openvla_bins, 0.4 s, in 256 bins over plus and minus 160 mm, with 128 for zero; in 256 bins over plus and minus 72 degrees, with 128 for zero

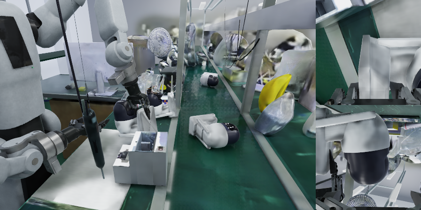R -236 53 723, 46 -34 82, -89 -10 45, 102. L -58 57 793, 29 84 46, -86 1 52, 43. Camera 517, 0 -92 -39

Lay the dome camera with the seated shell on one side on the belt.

128 128 128 128 128 128 255 201 93 119 89 112 127 0
